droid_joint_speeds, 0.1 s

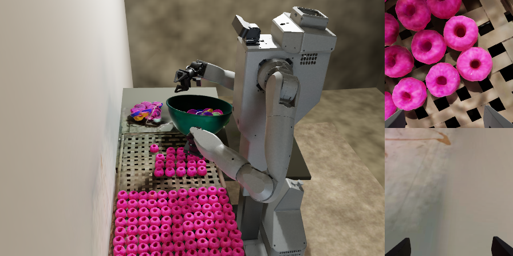R joints 21 -27 -19 134 30 38 42, 420 -216 418, 62 77 -13, 9 9 99, 63. L joints 17 44 -51 -120 -27 24 75, 348 40 140, -7 -40 -91, -87 48 -15, 60. Camera 537 1515 1332, -10 -82 -56, -99 12 0

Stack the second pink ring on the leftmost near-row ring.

[-0.11, -0.53, 0.09, -0.17, 0.26, 0.62, -0.65, 0.30, 0.47, -0.35, -0.48, 0.25, -0.18, -0.43, 0.62, 0.34]
